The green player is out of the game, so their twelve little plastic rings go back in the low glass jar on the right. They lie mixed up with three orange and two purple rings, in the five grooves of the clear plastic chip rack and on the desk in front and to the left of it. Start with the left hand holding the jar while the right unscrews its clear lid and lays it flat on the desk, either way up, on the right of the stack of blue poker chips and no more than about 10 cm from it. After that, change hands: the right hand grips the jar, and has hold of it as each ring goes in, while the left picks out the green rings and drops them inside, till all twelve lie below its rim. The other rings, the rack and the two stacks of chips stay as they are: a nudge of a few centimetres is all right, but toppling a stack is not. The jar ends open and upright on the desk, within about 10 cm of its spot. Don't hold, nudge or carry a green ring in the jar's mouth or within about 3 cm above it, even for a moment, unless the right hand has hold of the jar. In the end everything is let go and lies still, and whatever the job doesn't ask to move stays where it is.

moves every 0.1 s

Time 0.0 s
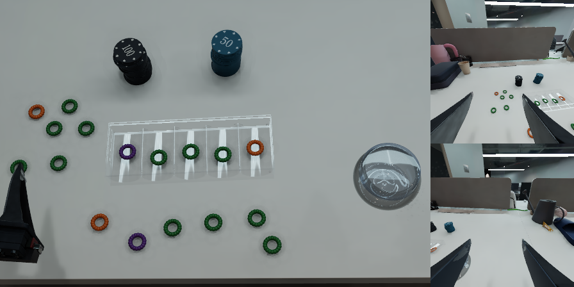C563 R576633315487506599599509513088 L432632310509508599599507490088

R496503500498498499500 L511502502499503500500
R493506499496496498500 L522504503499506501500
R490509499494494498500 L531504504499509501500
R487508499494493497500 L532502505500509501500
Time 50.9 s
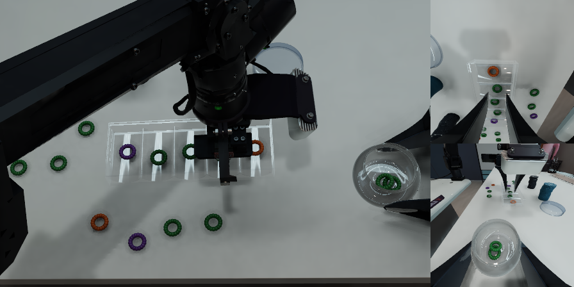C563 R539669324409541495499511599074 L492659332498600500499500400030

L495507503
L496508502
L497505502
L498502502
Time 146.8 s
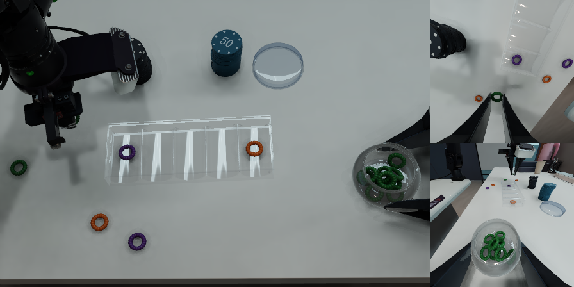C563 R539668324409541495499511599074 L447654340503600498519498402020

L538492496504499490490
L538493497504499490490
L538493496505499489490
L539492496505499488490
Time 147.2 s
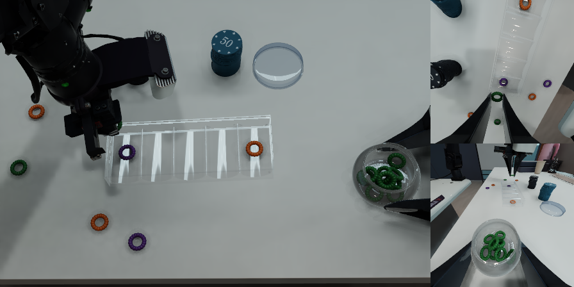C563 R539668324409541495499511599074 L460654337515599501519498402020

L540492497505499487490
L541492498505500487490
L540492497505500487490
L541491497506499487490
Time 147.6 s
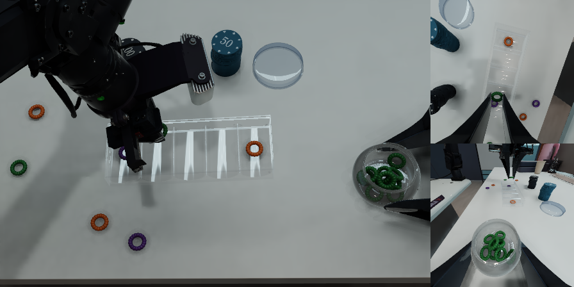C563 R539668324409541495499511599074 L474653333529596503518498402020

L541491498506499486490
L541491498505499486490
L541490498505500486490
L541490498505500486490
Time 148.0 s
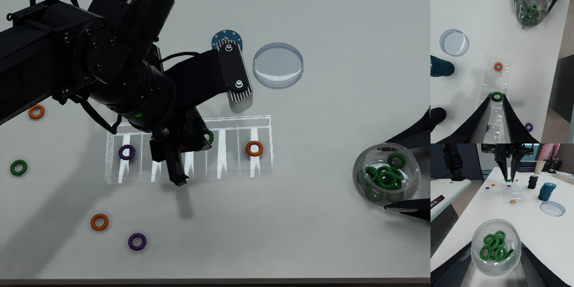C563 R539668324409541495499511599074 L487653330543590506517499402020

L542489498505500486490
L542489498505499487490
L542489497505499487490
L542488497505499487490
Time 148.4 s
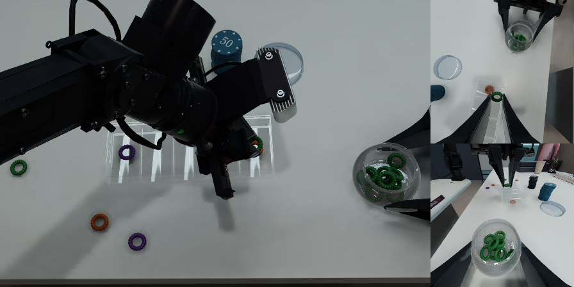C563 R539668324409541495499511599074 L500652327554583509517499401020

L542488498505499488490
L542488498504500489490
L542491497503500492490
L541491497502499494490
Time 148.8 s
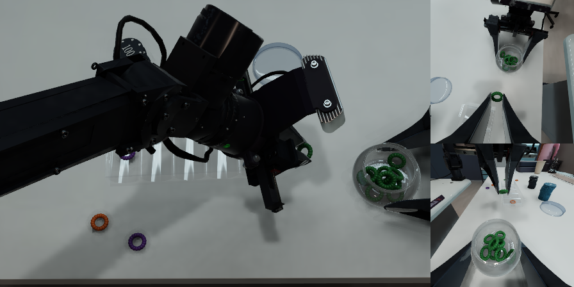C563 R539668324409541495499511599074 L514652323562578509515499401020

L542489498503498495490
L541489500504498497490
L537493500503498498490
L532495501503498498490
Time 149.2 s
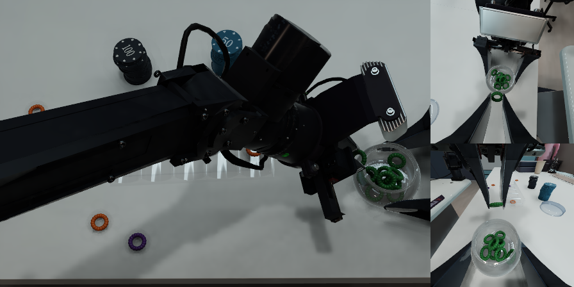C563 R539668324409541495499511599074 L526651321563577509515500401020

L526496502503497498490
L520498504503498498490
L516500505503498498490
L512501506503498498490
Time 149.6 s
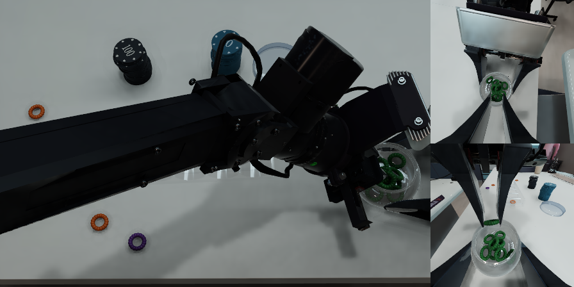C563 R539668324409541495499511599074 L533654319562577509516499401020

L511500505503498497490
L511498505503498497490
L511498505503499497490
L510500504503499498490
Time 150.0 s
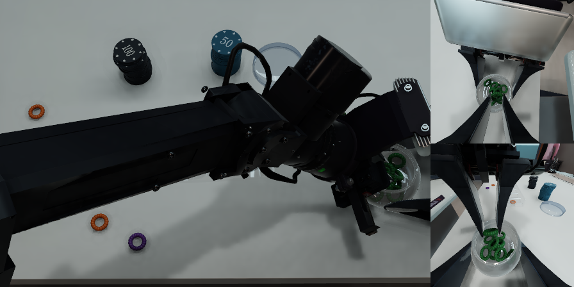C563 R539668324409541495499511599074 L535656319563577510516499401020

L509497505503499498490
L507495506503499498514
L505496505503499498507
L505496505503499498505
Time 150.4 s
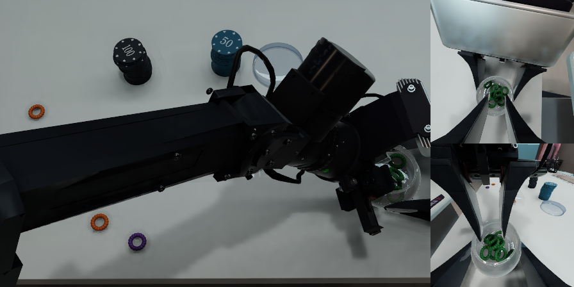C563 R539669324409541495499511599074 L536657319563577511516500401028

L505496504502499498500
L504496504
L504496503
L504496503
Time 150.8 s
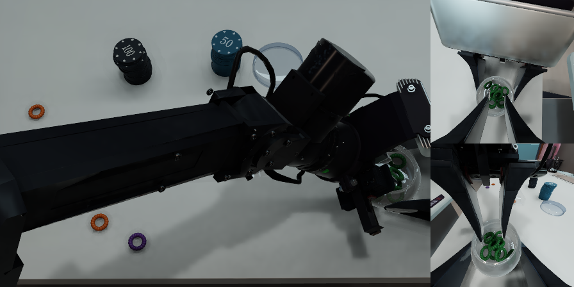C563 R539669324409541495499511599074 L536657319563577511516500401027

L504496503
L503496503
L502497503
L502497502
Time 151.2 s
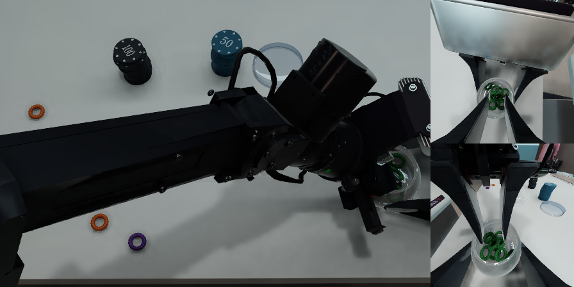C563 R539668324409541495499511599074 L536657320564576512517501401027

L501498502
L501498501
L501498501
hold
hold
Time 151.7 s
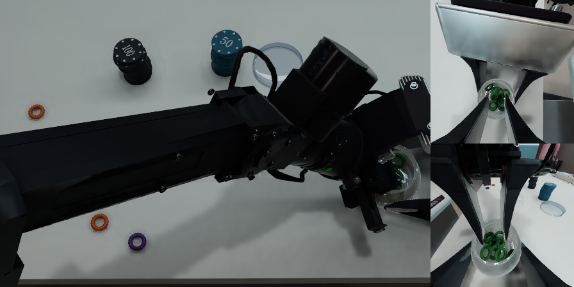C563 R539668324409541495499511599074 L537656320564576512517502401027

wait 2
L491492501
L482484502
L471484502
L466488501
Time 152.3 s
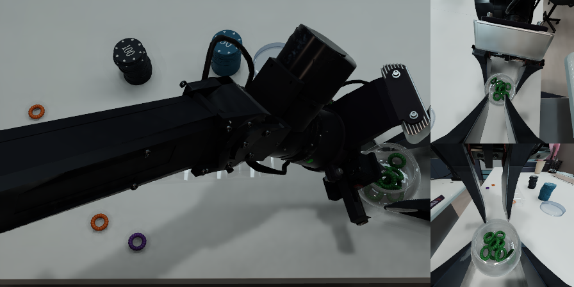C563 R539668324409541495499511599074 L530651321564575514518502402027

L462498500
L462502500499502502500
L464502499499502504500
L463502499498502506500
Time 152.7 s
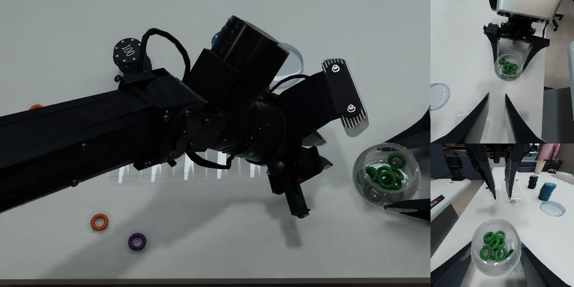C563 R539668324409541495499511599074 L516652323561578514519502402027

L462503498498502507500
L462504498497501508500
L462504497497501508500
L461504498497501509500
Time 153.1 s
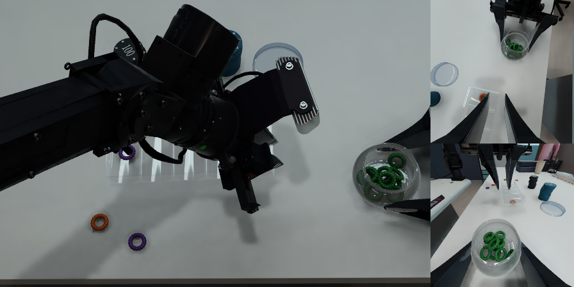C563 R539668324409541495499511599074 L503652324554583512520502402027

L460505499497501510500
L460506499497501511500
L460505499497501511505
L460504499497501511505
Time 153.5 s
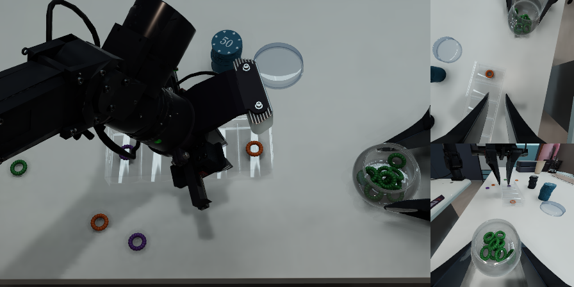C563 R539668324409541495499511599074 L491654325544589510520501402029

L460503500497501511500
L461503500497501511500
L461503499497501511500
L460503499497501511500
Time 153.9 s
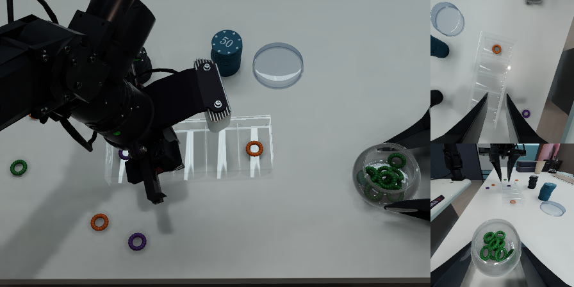C563 R539668324409541495499511599074 L477655327532594508521501402032

L460503499497501511500
L461503498497501511500
L461502498497501511500
L460502499496501510500
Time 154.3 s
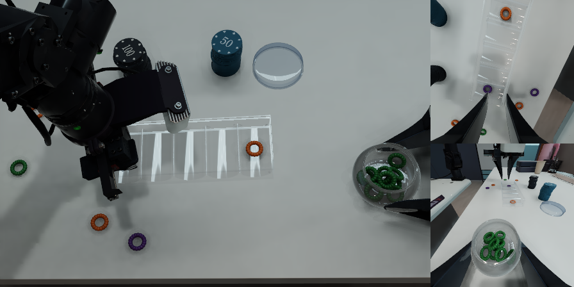C563 R539668324409541495499511599074 L464656328519598505521501402032

L460503499496501510500
L461504498496501510500
L461505497496501510500
L461505498496501509500
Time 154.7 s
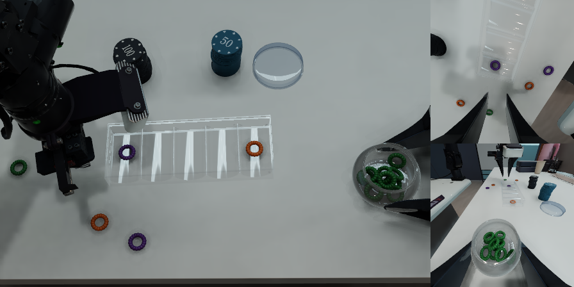C563 R539668324409541495499511599074 L448656330507600503522502402032

L461505498496501508500
L462504498496501508500
L476503496497501505500
L479503496497501503500
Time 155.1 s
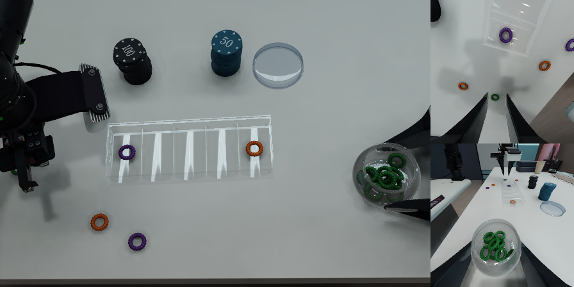C563 R539668324409541495499511599074 L437657331499600502522502403032

L480504496497502501500
L478505496497501501500
L485504495497501501500
L489507495497501501500
